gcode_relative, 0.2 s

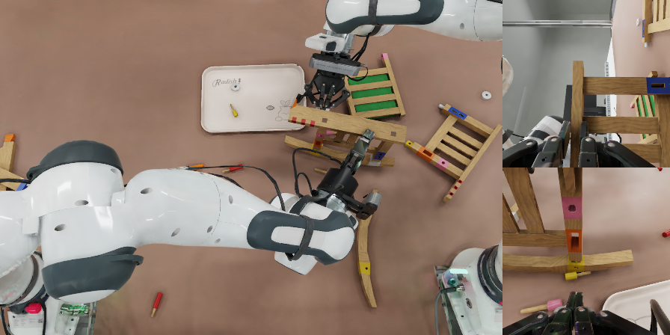R 430 -166 60, -70 18 -69, 21 98 3, 0. L 302 -245 193, 84 -55 2, 1 -2 -100, 12. Camera -82 7 1034, 35 2 -94, -1 -100 -2

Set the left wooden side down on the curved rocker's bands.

T1 G91 G1 X0.0 Y0.0 Z0.0 A0.0 B0.0 C0.0 S0.1
T2 G91 G1 X-0.1 Y0.6 Z-0.2 A0.0 B0.0 C0.0 S0.1
